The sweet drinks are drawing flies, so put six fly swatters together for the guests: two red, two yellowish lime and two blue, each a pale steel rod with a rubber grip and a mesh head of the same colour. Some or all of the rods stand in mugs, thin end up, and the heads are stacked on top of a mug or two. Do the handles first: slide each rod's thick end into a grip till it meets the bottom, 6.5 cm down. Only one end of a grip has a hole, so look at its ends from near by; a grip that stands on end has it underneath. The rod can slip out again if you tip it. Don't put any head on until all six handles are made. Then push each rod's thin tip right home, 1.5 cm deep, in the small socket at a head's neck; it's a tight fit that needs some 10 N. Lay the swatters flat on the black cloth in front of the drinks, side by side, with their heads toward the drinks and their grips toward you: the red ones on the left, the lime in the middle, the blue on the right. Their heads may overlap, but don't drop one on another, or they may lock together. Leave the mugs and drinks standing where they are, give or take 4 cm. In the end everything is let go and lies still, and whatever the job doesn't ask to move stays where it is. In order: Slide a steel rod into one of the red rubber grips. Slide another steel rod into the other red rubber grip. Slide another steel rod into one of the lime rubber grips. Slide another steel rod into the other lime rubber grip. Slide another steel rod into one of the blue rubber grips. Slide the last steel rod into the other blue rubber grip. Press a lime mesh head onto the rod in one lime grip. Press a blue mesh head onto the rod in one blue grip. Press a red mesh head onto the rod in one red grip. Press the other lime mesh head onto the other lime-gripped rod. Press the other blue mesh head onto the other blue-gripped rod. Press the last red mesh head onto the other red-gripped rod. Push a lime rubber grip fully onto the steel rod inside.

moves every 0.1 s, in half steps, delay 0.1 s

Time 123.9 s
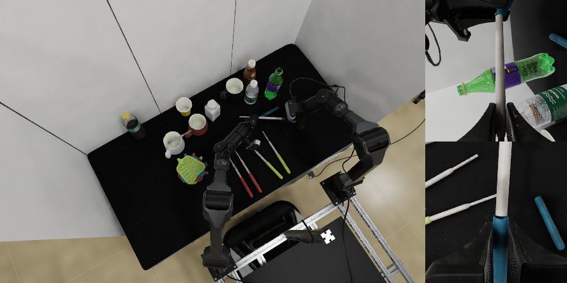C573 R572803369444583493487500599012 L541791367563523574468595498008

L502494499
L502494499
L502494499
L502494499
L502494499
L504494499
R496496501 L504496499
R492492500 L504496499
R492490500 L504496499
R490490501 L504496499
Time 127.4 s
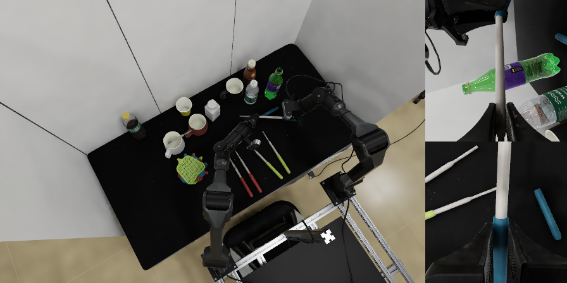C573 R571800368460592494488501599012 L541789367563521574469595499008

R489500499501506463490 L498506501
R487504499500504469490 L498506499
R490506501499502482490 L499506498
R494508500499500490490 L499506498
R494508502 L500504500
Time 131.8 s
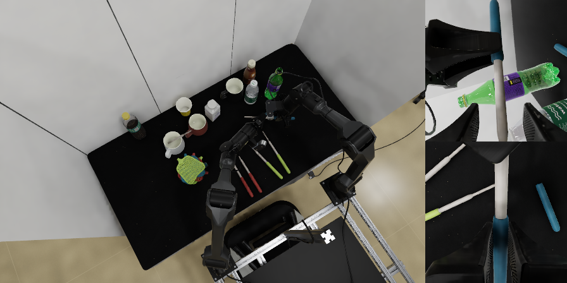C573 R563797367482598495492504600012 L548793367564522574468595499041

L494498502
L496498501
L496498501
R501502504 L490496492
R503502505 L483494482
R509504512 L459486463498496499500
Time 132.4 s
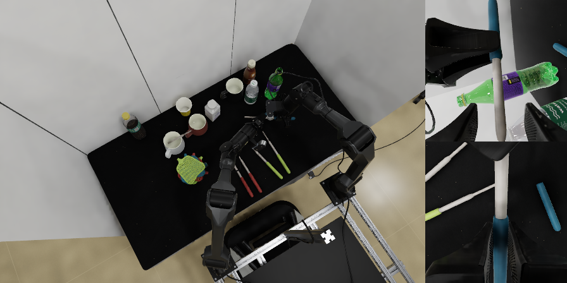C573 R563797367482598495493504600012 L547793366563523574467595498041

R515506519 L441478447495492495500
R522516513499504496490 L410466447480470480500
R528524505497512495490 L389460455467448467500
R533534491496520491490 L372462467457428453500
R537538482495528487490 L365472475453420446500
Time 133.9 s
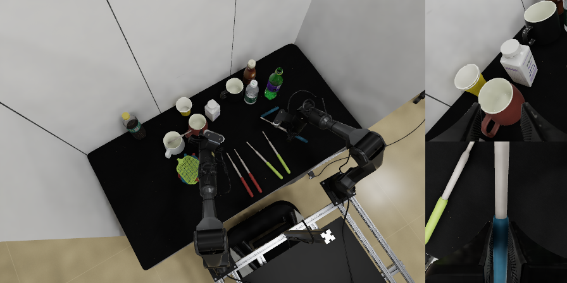C573 R581814354499600496553504585012 L483784347492558581595529489035

R520542464501546498490 L442502484487424404494
R517544462501546498490 L449504486487426402494
R517546462499544496490 L457510493487428402495
R517548462499542496490 L462516497484428401500
R516546465497536495490 L469518502484430399500
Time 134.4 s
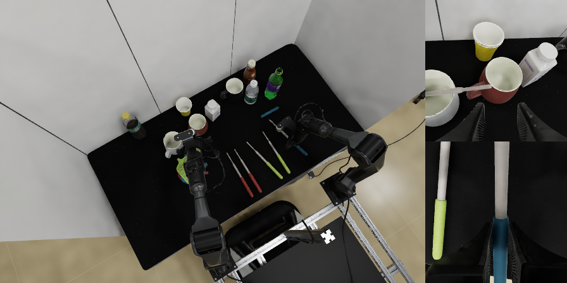C573 R585822346502600494577502564012 L472786345495570571585465540028

R516546465497532495490 L472518503484432399500
R513546472497524495490 L475520507484436399500
R512546476497520497490 L475520509483438397500
R509542485498512499490 L475522509481440397500
R504538493 L473522509479444396500
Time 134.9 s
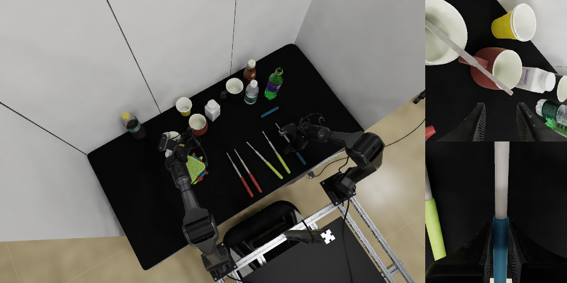C573 R588829341504600492586501550012 L466791345516575564518434572028

R501532496 L471526508480448398500
R501528498 L470528504478450398500
R503524497 L473532501479460410500
R503522495 L477532498482468422500
R503518495 L491528506489480451500
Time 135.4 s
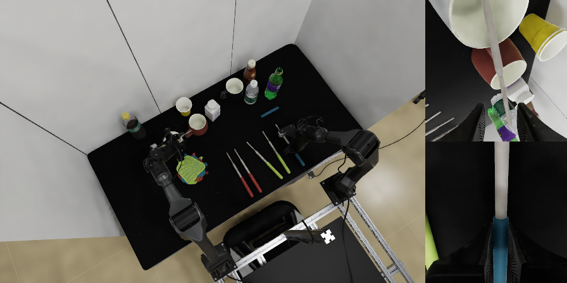C573 R587833341504600493587501550012 L461798346541565564452456576028

R505516495 L504522514496492476500
R505512495 L505512513500498494500
R505512495 L506504509
R505510495499500498515 L502502506
R503510495499500498515 L499502504
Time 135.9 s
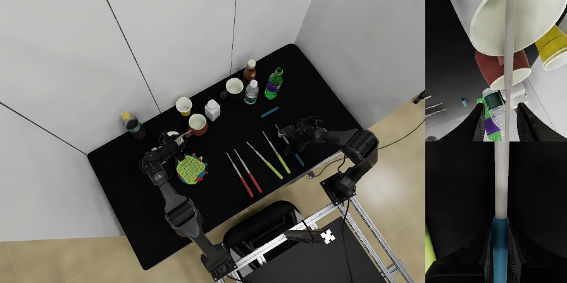C573 R588834341504600493587501550014 L461801347545562564445463574028

R503508497499500498512 L499502504
R501506498 L499502504
R502504499 L499502502
R502504499 L497502503
hold
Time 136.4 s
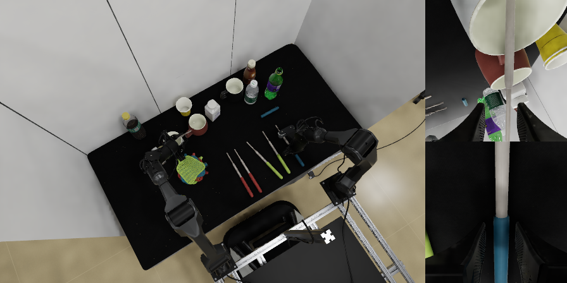C573 R588835340504600492587500549026 L461801347545562564445462575028

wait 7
R502490499
R501480498
R497450503499490504500
R490420511500480508500
R464414536505444517500
R440422557507416525500
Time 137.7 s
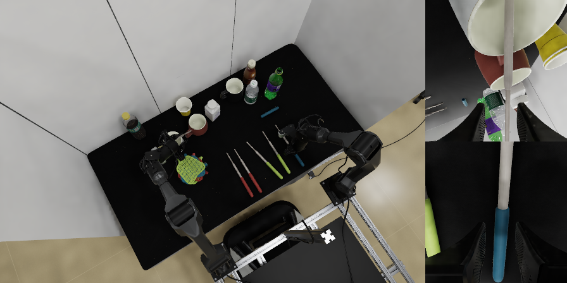C573 R586828342502600493580503559026 L461801347545562564445462575028

R421444578511394528500
R412458591515384527500
R407478605518380522500
R404488616520378520500
R409498627520382520500
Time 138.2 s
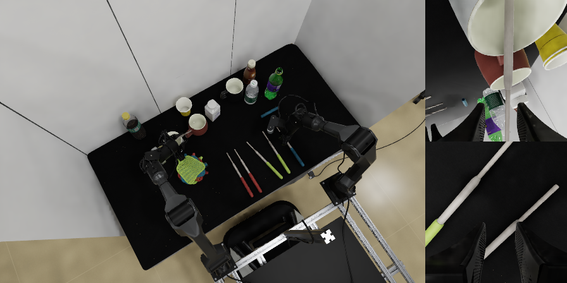C573 R568823361488599499514503599026 L461801347545562564445462575028

R416504631519386518500
R436508620516406514500
R453508603514422513500
R475510562508454508500
R489510530503476505500
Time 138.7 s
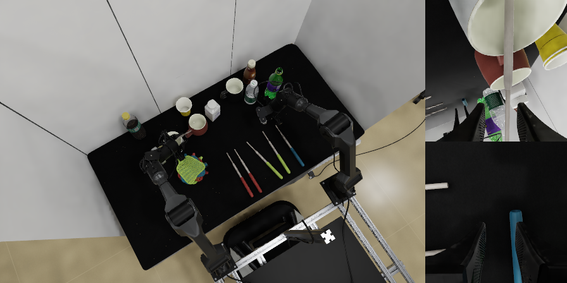C573 R556829384480598499453491588026 L461801347545562564445462575028

R494500508501492504500
R493488506
R493480506
R493478506
R493478506
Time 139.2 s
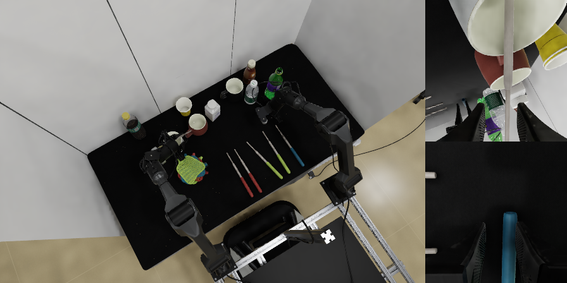C573 R556832383480598497450493586026 L461801347545562564445462575028

R493478506
R493480506
R496482507
R498484507
R499490504
R500496500
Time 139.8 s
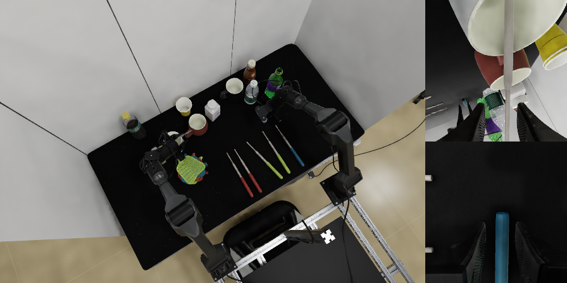C573 R555829385478598499451490586026 L461801347545562564445462575028

hold
R501500498
hold
hold
hold
hold
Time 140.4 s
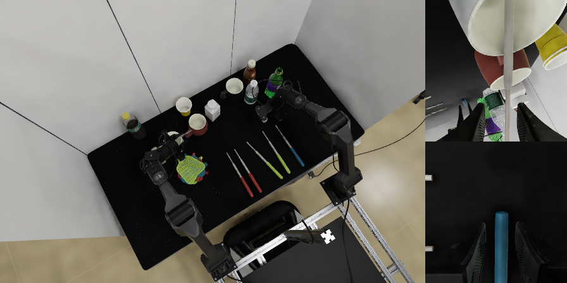C573 R555829385478598498450490586026 L461801347545562564445462575028

R503504503 L502502508
R503508505 L504504515499500502500
R504514507500502500500 L507508521
R503520510 L512512524499502502500
R502526508 L515516519
R502530506 L513518517
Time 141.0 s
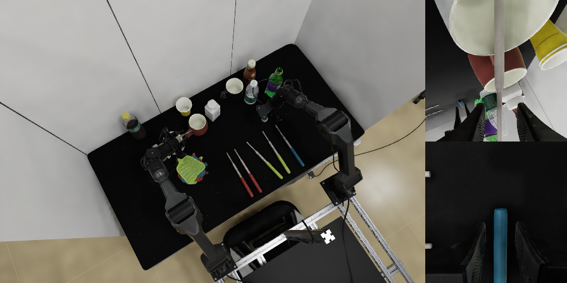C573 R556830385478598498451491587026 L462802351545562565446461574028

R499528504 L512516513
R499526504 L511514510
R499522502 L510512506
R499520502 L508510506
R501518502 L507506502497500503494
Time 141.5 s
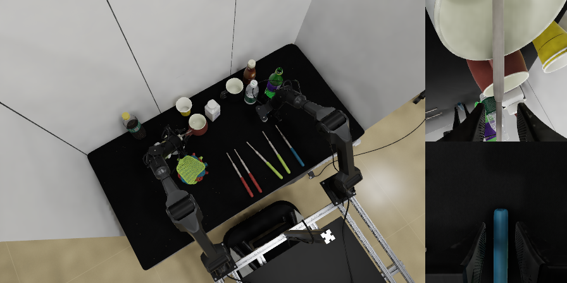C573 R556832386478598498451491587026 L463804353544562565446461575028

R501516502 L506504500499500502494
R500516500 L504504499
R500516500 L504502499
R500514500 L505502497
R502512499 L505502497
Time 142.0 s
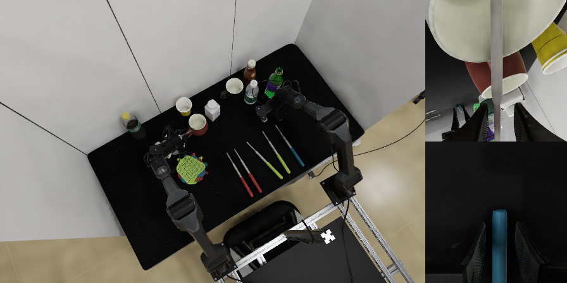C573 R556834386478598498451490587026 L463804354544562565446461574022

R501508498500500500473 L505502497498502501478
R501506498500500500473 L501502498498502501478
R501504498498500499486 L501500498498502501491
R501502498498500499488
R501502498498500499488
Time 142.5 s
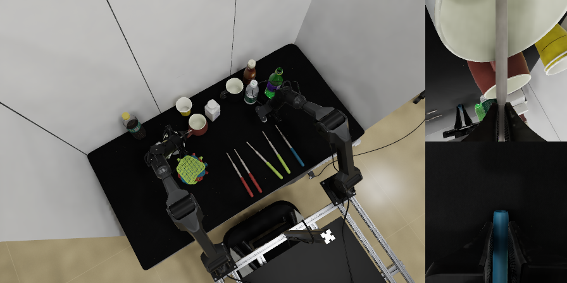C573 R556834386478597498451490587012 L464805353544563564446462575004

R502502499500500500488
R500500500 L505490503
R500498500 L513482503
R501494498 L525466502
R501490498 L536454503
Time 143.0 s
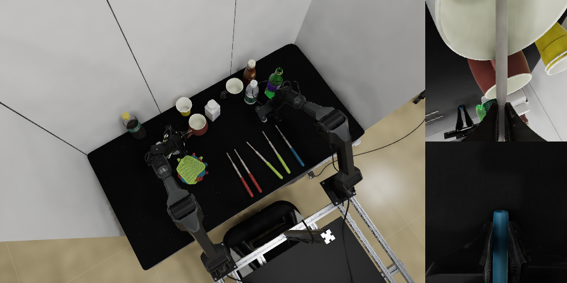C573 R556834386478597498451490587012 L465803354544564563447461576004

R502484499 L542444503
R500476500 L547444504
R500466500 L552440503
R500458500 L557434504
R502454491499506502490 L563422504502500501497
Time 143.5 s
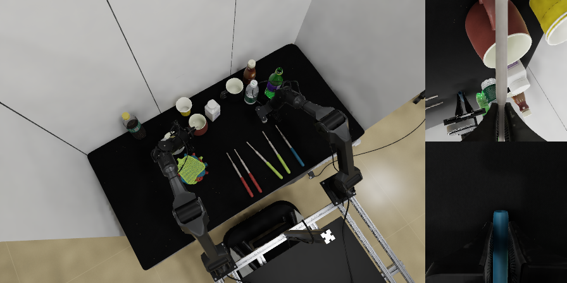C573 R556833385478598497451492587012 L474792354544564563448461576004

R504454482497510505490 L567414505505500505497
R508460469495514505490 L560424509514508529497
R512466458491518506490 L547438513524516552497
R515468453491522506490 L527458516530522569497
R515466453492526508490 L513470517532526576497
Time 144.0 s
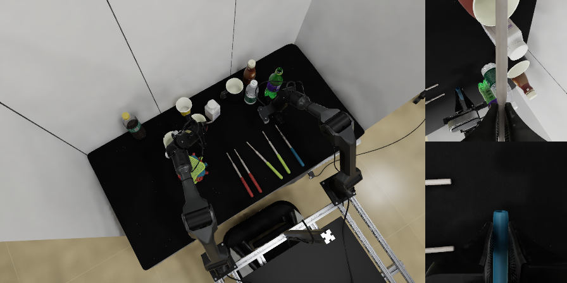C573 R558828379476597493459496591012 L486778356535566566465444575004

R517464454492528510490 L504480515531526581497
R517464456494528510490 L500486516531528581497
R520464458494530510490 L501484518531530581497
R522464459494530510490 L499482519529532581497
R524464459494530510490 L501478520529534581497
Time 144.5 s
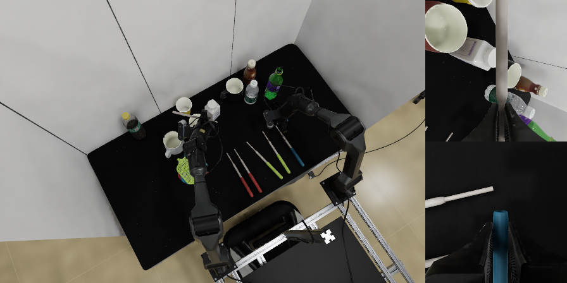C573 R563823368471595492476501597012 L488774360514565575517424563004

R526464458494532510490 L504476522529536581497
R526464458494532510490 L508474523529536581497
R527464460494532508490 L512474524529538581497
R527466460494532508490 L519474524529538581497
R529466461494532510490 L521472524529540581497
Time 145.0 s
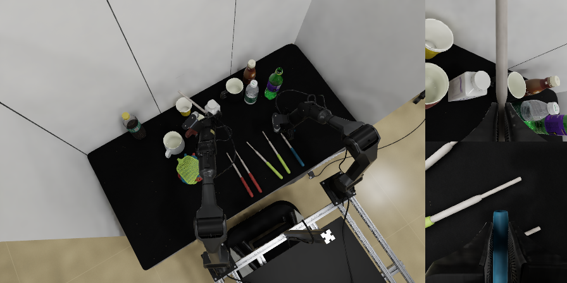C573 R568818360466594492495506600012 L490771363502556583566437541004

R529468459494534510490 L529472523529540579497
R529468459494534510490 L533472522529540579497
R529468459494534510490 L541474522528542577497
R529468461494534510490 L545478521528544577497
R529468461495534512490 L551484522528544577497
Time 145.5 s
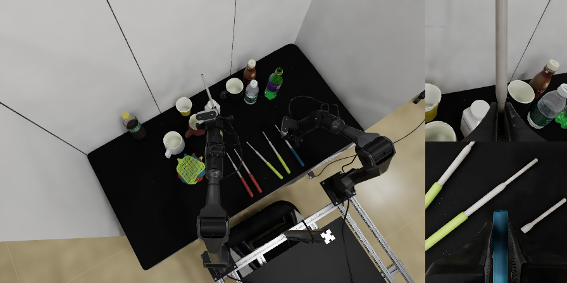C573 R576812349460591495518513597012 L497765368502539592599484505004

R529468459495536512490 L557492520528544575497
R527466460495536514490 L563502519528546575497
R525464460496536516490 L566506516527546573497
R520464464496536518490 L571510512529548573497
R516462465496534518490 L573514512529548571497
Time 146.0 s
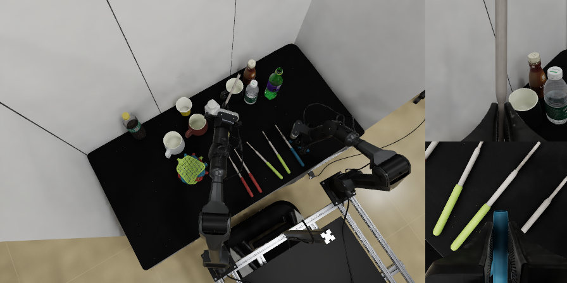C573 R581807341452588502539520590012 L509765371515526595590537476004

R508460469496530518490 L576522507531548571497
R505458472497526519490 L578528505530550569497
R496458478499520519490 L577536501532552566497
R489458482501514518490 L576542497532552566497
R483464490502510514490 L571550494533554564497
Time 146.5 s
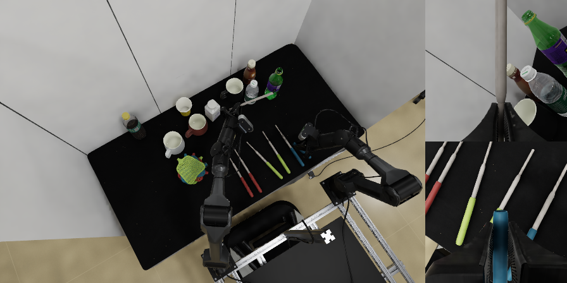C573 R582799337443581511552526581012 L524771372537520591548580463004

R480468495501506512490 L564554494533554564497
R478478502500502508490 L554560492535554561497
R477480508 L544566493536554559497
R478484512 L529568492534548549497
R481488513 L515566496530542542497
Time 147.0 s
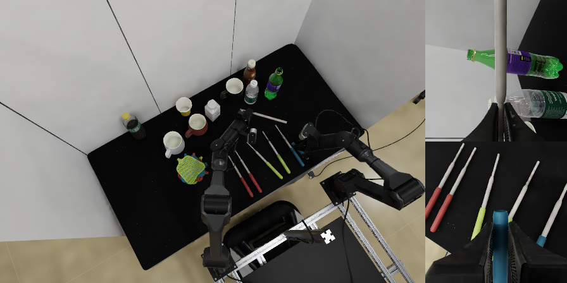C573 R579796336439579511552529580012 L536785370561523576495597475004

R485490512 L516542492519526524497
R488490511 L521518486509512510497
R492490508 L518500489
R493490506 L514498492
R493490506 L505494497
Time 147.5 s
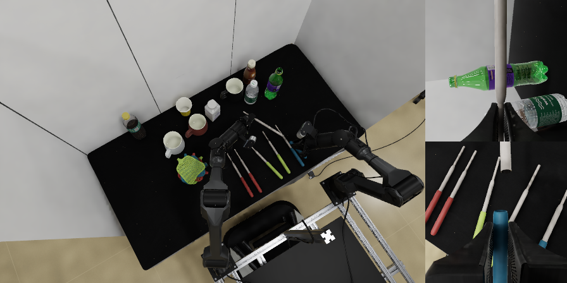C573 R578796337440579510552530580012 L539792368567525570480597484004

R493490506 L502492499500498494497
R495492505 L500492500498498494497
R497494503 L500492500498500494497
L502494499
L502494499
